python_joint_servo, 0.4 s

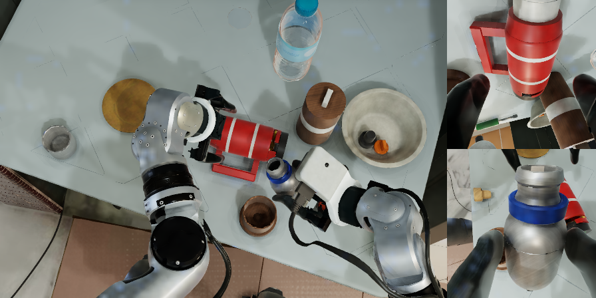R joints -35 -56 14 -18 33 57 56, 298 -92 136, 32 73 -60, 91 -41 -1, 44. L joints -92 -24 105 27 -32 37 82, 375 14 88, 20 -39 -90, 96 -11 27, 67. Camera 87 -28 937, 30 4 -95, 15 -99 0
right.servo_j([-0.618, -0.979, 0.239, -0.321, 0.577, 1.003, 0.970])
right.gripper.move(0.044)
left.servo_j([-1.604, -0.423, 1.829, 0.473, -0.564, 0.637, 1.430])
left.gripper.move(0.067)

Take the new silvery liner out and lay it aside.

right.servo_j([-1.140, -0.909, 0.875, 0.086, 0.296, 1.172, 1.168])
right.gripper.move(0.031)
left.gripper.move(0.068)
